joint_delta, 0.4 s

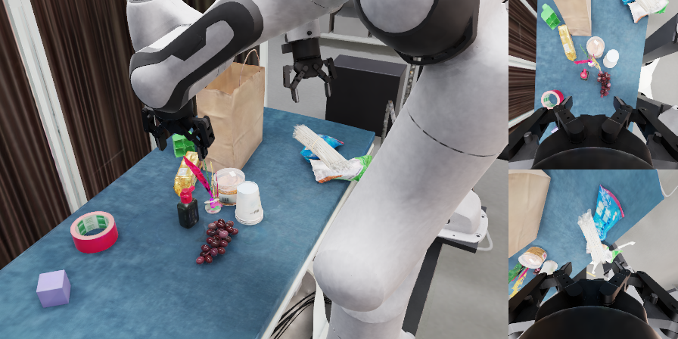R joints 6 -9 -25 -140 5 109 -19, 354 -342 207, -31 26 -91, -71 -70 5, 85. L joints -6 -17 -7 -142 -13 131 34, 443 124 266, 6 -16 -98, -99 -13 -4, 85. Camera -86 735 764, 42 -71 -57, -87 -49 -2

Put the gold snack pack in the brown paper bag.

R501681498598539446283500 L479632474591458560443500
